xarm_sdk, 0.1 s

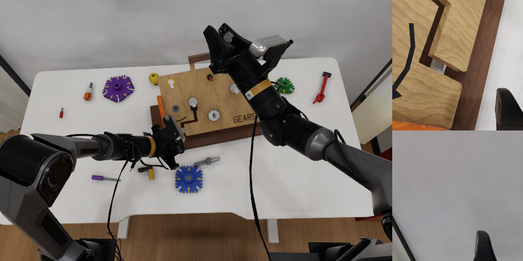R 417 -21 462, 80 54 26, 59 -63 -50, 39. L 314 91 97, 32 -54 -78, -89 -46 -4, 21. Camera 14 -10 873, 41 6 -91, 2 -100 -6
right.set_servo_cartesian([416.7, -21.3, 461.9, -62.4, -55.5, -79.1])
right.set_gripper_position(334)
left.set_servo_cartesian([313.8, 90.5, 97.4, -177.0, -38.4, -64.3])
left.set_gripper_position(175)

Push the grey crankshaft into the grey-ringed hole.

right.set_servo_cartesian([394.9, -16.0, 472.6, -59.4, -54.2, -73.4])
right.set_gripper_position(343)
left.set_servo_cartesian([291.4, 69.7, 75.8, -178.6, -39.5, -72.2])
left.set_gripper_position(168)
